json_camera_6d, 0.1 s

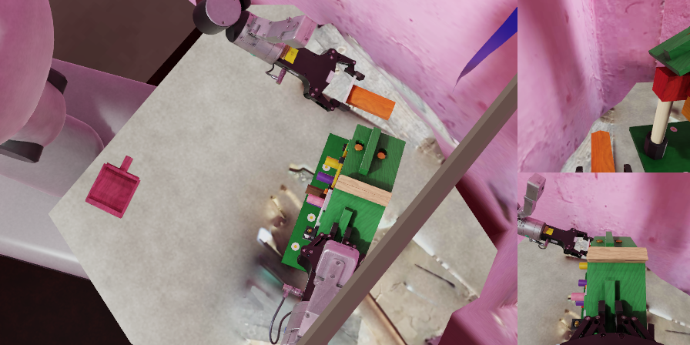R 114 88 1130, 31 -71 63, 94 35 -7, 12. L 148 -138 1333, 85 45 28, -43 89 -14, 52. Camera 1343, 0 -18 -98
{"right": {"position": [0.114, 0.088, 1.130], "rotation": [0.168, -0.613, -0.772, 0.935, 0.346, -0.072], "gripper": 0.012}, "left": {"position": [0.148, -0.138, 1.333], "rotation": [0.312, 0.002, -0.950, -0.429, 0.892, -0.139], "gripper": 0.052}}

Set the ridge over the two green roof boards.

{"right": {"position": [0.114, 0.088, 1.130], "rotation": [0.169, -0.613, -0.772, 0.935, 0.347, -0.071], "gripper": 0.000}, "left": {"position": [0.139, -0.142, 1.292], "rotation": [0.259, -0.020, -0.966, -0.428, 0.894, -0.133], "gripper": 0.011}}
